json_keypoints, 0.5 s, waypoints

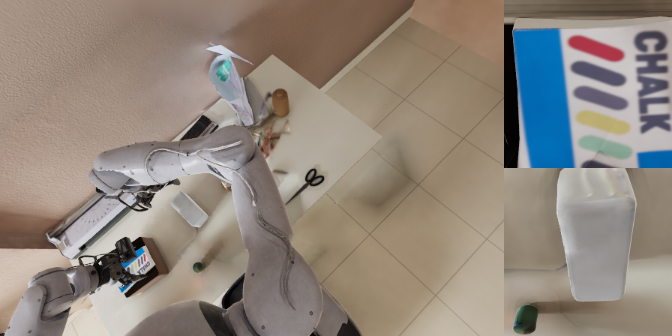R 465 -115 137, 0 0 -100, 7 -100 0, 119. L 358 102 87, -5 -44 -90, -99 13 -1, 93. Camera 42 -299 903, 33 -11 -94, -66 -73 -15
{"right": {"points": [465.6, -115.5, 257.0, 460.5, -45.9, 137.1, 470.0, -184.9, 136.9]}, "left": {"points": [363.7, 154.2, 195.2, 301.5, 109.0, 87.0, 413.9, 94.7, 87.7]}}

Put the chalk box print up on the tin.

{"right": {"points": [413.9, -121.1, 234.4, 436.0, -48.8, 117.7, 448.4, -188.8, 118.0]}, "left": {"points": [363.8, 155.1, 195.0, 288.5, 111.8, 86.5, 427.5, 94.2, 87.6]}}
